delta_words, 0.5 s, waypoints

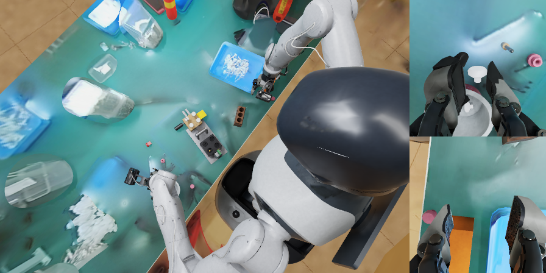R 286 1087 447, -14 93 -35, -93 0 37, 60. L -246 1082 23, -41 90 12, 31 1 95, 18. Camera 1179, 1 98 20, 100 -1 0

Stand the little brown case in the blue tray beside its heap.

R left 82 down 6 near 90 tipaway 2 ccw 8 tipright 1 open 1 L right 61 down 41 near 56 ccw 19 close 15
